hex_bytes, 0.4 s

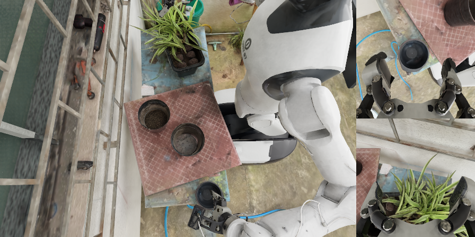R -106 692 766, -79 56 -24, -29 0 96, 120. L 113 824 -86, -39 85 35, 32 -23 92, 91. Camera 1045, 0 95 31, 100 0 0

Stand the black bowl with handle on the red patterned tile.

80080080080080080000074A7B17A07D97907F13FE
